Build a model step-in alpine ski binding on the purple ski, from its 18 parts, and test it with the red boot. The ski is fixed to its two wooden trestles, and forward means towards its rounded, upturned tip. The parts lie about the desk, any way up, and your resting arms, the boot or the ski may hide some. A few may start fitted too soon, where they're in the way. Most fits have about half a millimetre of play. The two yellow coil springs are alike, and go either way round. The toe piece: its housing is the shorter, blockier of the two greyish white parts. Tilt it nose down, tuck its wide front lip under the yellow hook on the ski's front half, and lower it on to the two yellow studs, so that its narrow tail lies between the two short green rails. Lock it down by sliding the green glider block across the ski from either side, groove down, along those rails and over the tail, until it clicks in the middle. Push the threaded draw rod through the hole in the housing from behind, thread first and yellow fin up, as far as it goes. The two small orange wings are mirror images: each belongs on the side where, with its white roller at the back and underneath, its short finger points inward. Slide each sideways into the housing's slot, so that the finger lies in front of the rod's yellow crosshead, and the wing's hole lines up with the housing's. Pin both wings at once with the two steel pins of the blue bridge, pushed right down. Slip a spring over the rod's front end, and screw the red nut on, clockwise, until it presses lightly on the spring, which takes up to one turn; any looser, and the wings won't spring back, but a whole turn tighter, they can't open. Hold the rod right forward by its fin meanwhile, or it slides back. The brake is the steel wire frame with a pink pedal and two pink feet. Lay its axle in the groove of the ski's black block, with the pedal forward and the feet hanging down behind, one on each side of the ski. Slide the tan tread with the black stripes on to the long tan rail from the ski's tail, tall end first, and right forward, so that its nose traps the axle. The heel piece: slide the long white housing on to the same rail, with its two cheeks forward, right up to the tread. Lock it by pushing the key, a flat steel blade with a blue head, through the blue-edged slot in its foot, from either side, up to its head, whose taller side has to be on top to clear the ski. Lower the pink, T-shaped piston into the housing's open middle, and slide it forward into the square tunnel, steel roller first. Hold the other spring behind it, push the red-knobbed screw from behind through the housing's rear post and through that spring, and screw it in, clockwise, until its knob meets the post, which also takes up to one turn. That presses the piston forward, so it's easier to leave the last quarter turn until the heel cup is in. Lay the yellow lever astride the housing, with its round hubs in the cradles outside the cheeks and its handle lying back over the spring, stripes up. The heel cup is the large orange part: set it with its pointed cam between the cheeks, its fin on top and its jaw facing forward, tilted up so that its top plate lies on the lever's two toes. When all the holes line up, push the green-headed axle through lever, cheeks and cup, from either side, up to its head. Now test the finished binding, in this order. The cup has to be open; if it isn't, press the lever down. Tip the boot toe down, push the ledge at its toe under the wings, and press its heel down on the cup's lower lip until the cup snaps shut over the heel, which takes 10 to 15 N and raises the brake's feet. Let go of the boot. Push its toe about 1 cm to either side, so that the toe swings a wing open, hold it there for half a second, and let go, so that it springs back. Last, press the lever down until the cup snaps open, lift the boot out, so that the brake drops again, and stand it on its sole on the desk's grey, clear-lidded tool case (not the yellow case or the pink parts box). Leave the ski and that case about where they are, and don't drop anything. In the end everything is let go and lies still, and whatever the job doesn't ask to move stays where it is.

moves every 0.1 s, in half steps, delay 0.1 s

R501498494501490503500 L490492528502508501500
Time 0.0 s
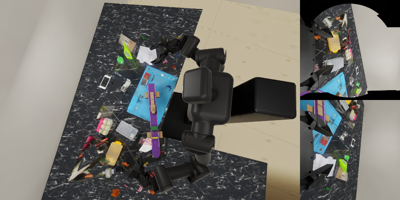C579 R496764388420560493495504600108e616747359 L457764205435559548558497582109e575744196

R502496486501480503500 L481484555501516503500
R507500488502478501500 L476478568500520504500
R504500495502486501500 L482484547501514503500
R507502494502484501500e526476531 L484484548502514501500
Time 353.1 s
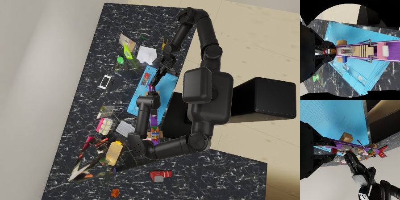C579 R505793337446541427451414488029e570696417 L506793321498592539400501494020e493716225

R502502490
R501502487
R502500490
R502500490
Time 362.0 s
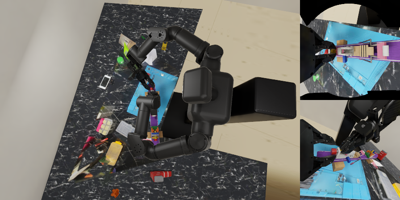C579 R503792331559548435430570488046e528698392 L506793321498592539400500494020e493715225

R498492514507516520500
R505490515502510527500
R503492508499502532500
R505492504499500534500
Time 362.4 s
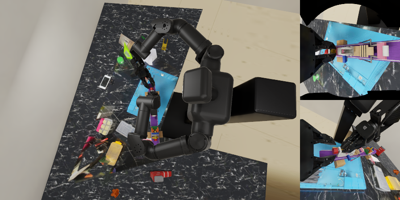C579 R503791333543559432417555495046e534692400 L506793321498592539400501494020e493716225

R505492504499500534500
R505494504497500533500
R506494502497500533500
R505496504497500533500
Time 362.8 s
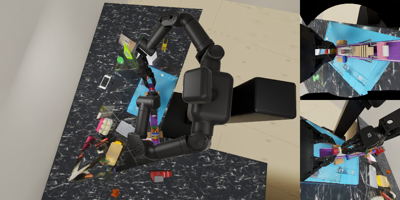C579 R503791333527567431405532494046e544689408 L506793321498592539400501494020e493716225

R506496502496500535500
R507498503499500534500
R507498503497500533500
R506496502497500533500
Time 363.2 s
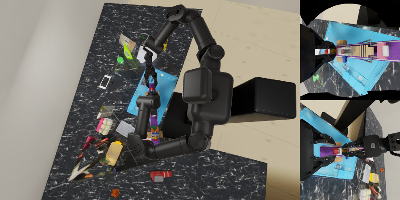C579 R504790333509571430400505493046e554688413 L506793321498592539400501494020e493716225

R509500504497500532500
R511500500497500533500
R510502502497502533500
R513504501497500532500
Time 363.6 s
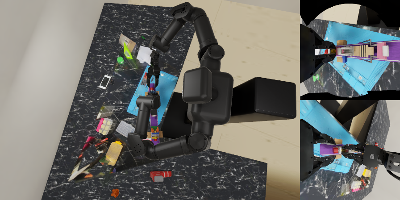C579 R504790333490569429402479494046e563689417 L506793321498592539400501494020e493716225

R512504503497500532500
R510504502497500532500
R512506503497500532500
R513506501497500532500
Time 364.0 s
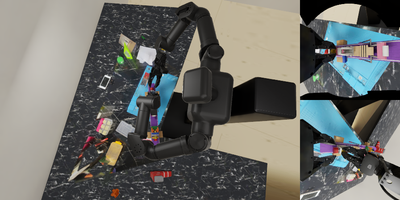C579 R504790333473563428411454494046e569690418 L506793321498592539400501494020e493716225

R513506501497500532500
R511506500497500532500
R513508501496500531500
R507514499498500521500
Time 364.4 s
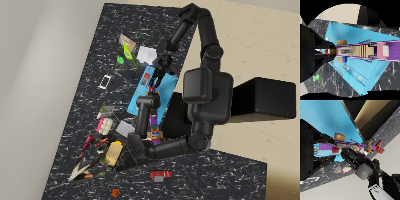C579 R505789333457552426426433496046e571693418 L506793321498592539400501494020e493716225

R504518495500500511500
R501512494501500507500
R500512496
R497508492
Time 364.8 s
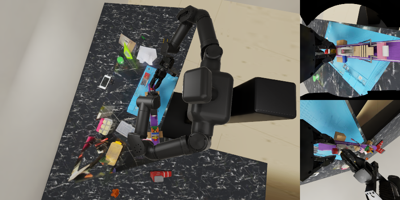C579 R506792332454550426430429496046e570695417 L506793321498592539400501494020e493716225

R496508490
R495508491
R497506497
R498502504
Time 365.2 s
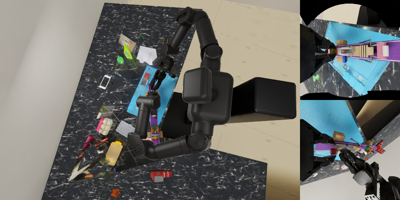C579 R505793329455550426430429496046e568695417 L506793321498592539400501494020e493716225

R498502506
R498502504
R498502504
R498502504
R498502504
R498502504
R498502504
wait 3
R502500501500500500460
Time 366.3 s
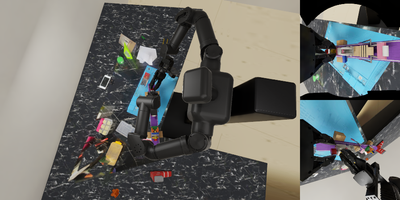C579 R505793330455550426430429495046e568695417 L506793321498592539400501494020e493716225

R502500501500500500460
R500500500500500500464
R500500500500500500473
R502500501500500500473
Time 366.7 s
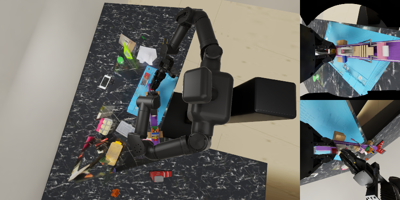C579 R505793330455550426430429495028e568695417 L506793321498592539400501494020e493716225

R502500501500500500473
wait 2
R501500498501500492490
R502500496501500483490
R502500496500498478490
R502500496501498477490
R499498497504498476490
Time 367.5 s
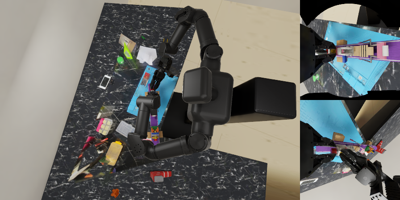C579 R505793330462557427420441495028e567694417 L506793321498592539400500494020e493716225

R501498498504500476490
R499498497501500477490
R499498497501498477490
R500498496501498477490
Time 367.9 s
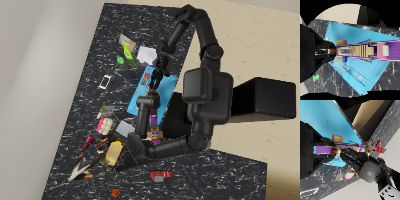C579 R505793330474564428410457495028e565692417 L506793321498592539400501494020e493716225

R500498496501498477490
R499498497502498475490
R499498497502498475490
R499498497503500477490
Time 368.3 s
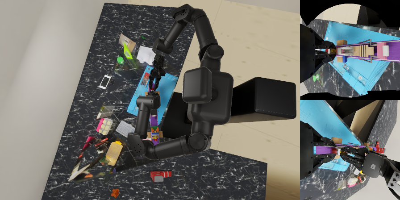C579 R505793330487568428403475494028e562691416 L506793321498592539400501493020e493716225

R499498497503500477490
R500498496501498477490
R499498497501498477490
R499500497502498475490
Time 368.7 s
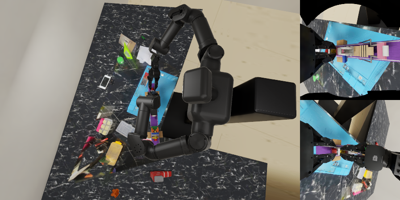C579 R505793330499571429400493494028e557690414 L506793321498592539400501493020e493716225

R499498497502498475490
R499498497501498477490
R499500497501500477490
R500500496502500475490
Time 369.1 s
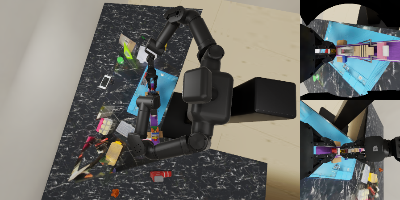C579 R505793330512570430401512494028e550690412 L506793321498592539400501493020e493716225

R499498497502498475490
R499498497502498475490
R499500497501498477490
R497500497501500477490
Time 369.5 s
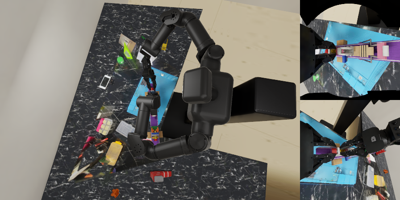C579 R505793329526568431405530494028e544690408 L506793321498592539400501494020e493716225

R499500497502500475490
R499500497502498475490
R497500497502500475490
R497500497501500477490
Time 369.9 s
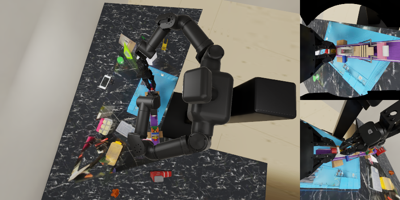C579 R505793329538562432412548495028e537692403 L506793321498592539400501494020e493716225

R499500497501500477490
R499500497502500475490
R499500497502500475490
R499500497500500474490
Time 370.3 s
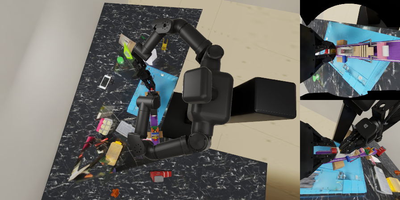C579 R506793329549555432423563496028e532695397 L506793321498592539400501494020e493716225

R497500497500500474490
R497500497502500486490
hold
hold
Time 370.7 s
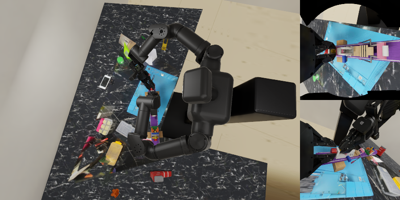C579 R506793329555550433430572496028e528697393 L506793321498592539400501494020e493716225

hold
R499500497500500500514
R500500500500500500510
R500500500500500500507
hold
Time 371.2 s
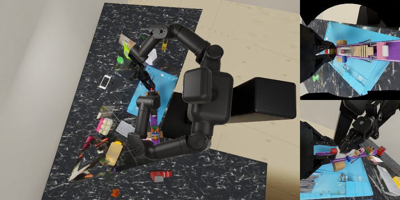C579 R505793329555550433430572496036e528697393 L506793321498592539400501494020e493716225

hold
hold
L500500500500500500514
L501500498500500500510
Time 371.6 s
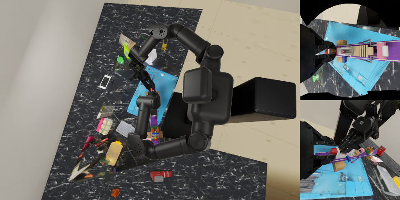C579 R505793329555550433430572496036e528697393 L506793321498592539400501494022e493716225

L499500497500500500506
hold
hold
hold
